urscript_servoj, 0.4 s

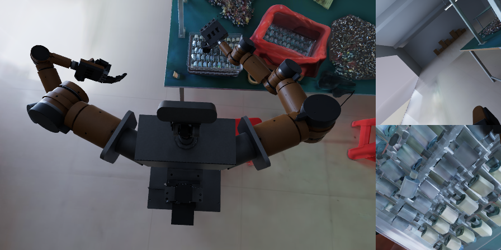R joints 164 -81 -145 -29 4 8 34, 690 -112 92, 7 -14 -99, -100 4 -8, 38, tips -88 -81 141, -96 -115 150, -75 -133 142, -37 -90 42, -19 -109 35. L joints -70 -54 -154 94 -108 -124 -16, 440 519 206, 93 4 -35, 4 -100 0, 151, tips -94 46 167, -183 208 115, -160 232 111, -37 90 43, -18 109 35. Camera -223 -6 1337, 26 0 -97, 5 -100 1
servoj([2.8622, -1.4082, -2.5294, -0.5102, 0.0682, 0.1465, 0.5852]) # right
rq_move(190) # right
set_thumb([-0.088, -0.081, 0.141]) # right
set_index([-0.096, -0.115, 0.150]) # right
set_middle([-0.075, -0.133, 0.142]) # right
set_ring([-0.037, -0.090, 0.042]) # right
set_little([-0.019, -0.109, 0.035]) # right
servoj([-1.2217, -0.9358, -2.6946, 1.6362, -1.8888, -2.1691, -0.2855]) # left
rq_move(0) # left
set_thumb([-0.094, 0.046, 0.167]) # left
set_index([-0.183, 0.208, 0.115]) # left
set_middle([-0.160, 0.232, 0.111]) # left
set_ring([-0.037, 0.090, 0.043]) # left
set_little([-0.018, 0.109, 0.035]) # left

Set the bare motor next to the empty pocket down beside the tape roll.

servoj([2.8914, -1.4265, -2.5822, -0.4047, 0.5996, 0.0953, 0.0025]) # right
set_thumb([-0.094, -0.081, 0.142]) # right
set_middle([-0.075, -0.134, 0.143]) # right
set_ring([-0.038, -0.090, 0.042]) # right
set_index([-0.183, 0.207, 0.115]) # left
set_middle([-0.159, 0.231, 0.111]) # left
set_little([-0.019, 0.109, 0.035]) # left
